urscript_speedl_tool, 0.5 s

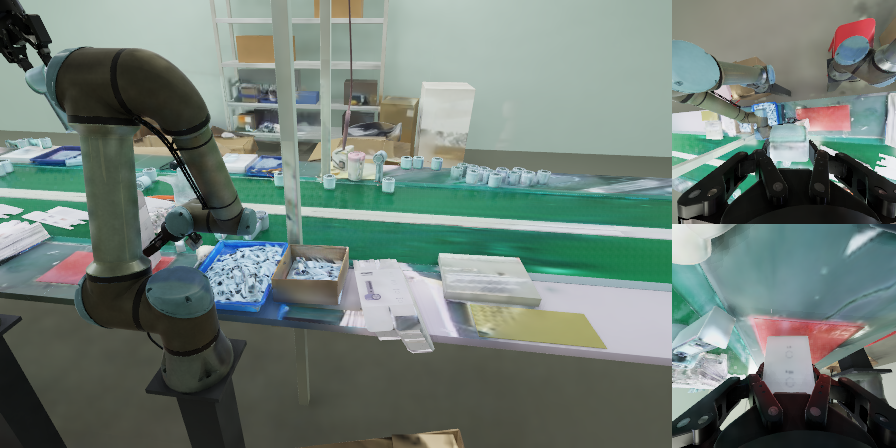R -596 614 973, -81 59 4, -5 0 -100, 69. L -688 86 920, 36 93 -9, -90 37 21, 61. Camera 678, 0 47 88, 100 0 0

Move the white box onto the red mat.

speedl(in_tool([0.007, 0.000, 0.005, 0.00, 0.00, 0.00]), a=5) # right
rq_move(115) # right
speedl(in_tool([0.000, 0.000, 0.000, 0.00, 0.00, 0.00]), a=5) # left
rq_move(140) # left
